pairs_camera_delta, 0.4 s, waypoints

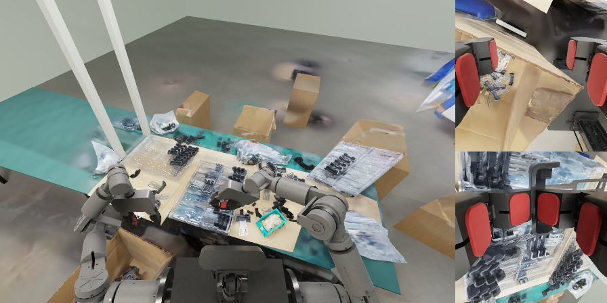R -50 309 1164, -46 47 75, -88 -37 -31, 2. L -440 391 1110, -2 71 71, 100 1 2, 106. Camera 1238, 3 -70 -71

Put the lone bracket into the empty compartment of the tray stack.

R: position x=-90 y=-5 z=+16 rotation rx=-1.3 ry=+5.5 rz=+9.0 grip=-2 | L: position x=+0 y=+2 z=-1
